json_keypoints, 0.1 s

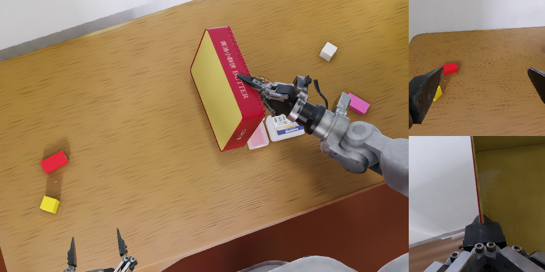R 506 -174 232, 74 66 13, -9 28 -96, 3. L 296 215 204, 95 -14 -29, -14 -99 -1, 88. Camera 110 50 1290, 27 -10 -96, -34 -94 0
{"right": {"points": [416.5, -253.3, 217.3, 506.7, -177.7, 243.2, 504.7, -171.3, 221.7]}, "left": {"points": [181.8, 231.2, 238.7, 287.7, 161.3, 203.6, 303.4, 268.4, 204.7]}}

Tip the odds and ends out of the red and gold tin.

{"right": {"points": [416.4, -226.2, 244.0, 504.0, -144.8, 258.0, 502.6, -142.3, 238.2]}}
